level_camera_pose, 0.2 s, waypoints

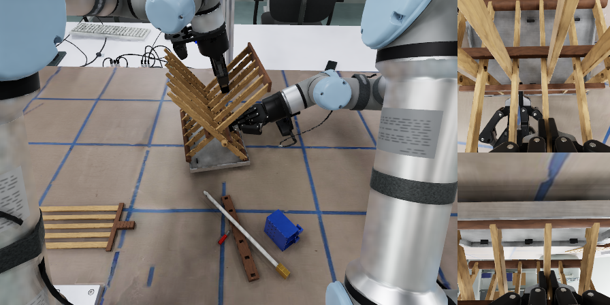R 10 545 630, -91 39 -18, 19 1 -98, 7. L -6 434 667, 21 98 4, -19 0 98, 7. Camera 630, 1 72 70, 100 -1 0
R503636407409539482519501402007 L499608417521598504481500598007

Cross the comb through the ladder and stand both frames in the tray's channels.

R502636407410539482520500402000 L500612417526596505481500598000
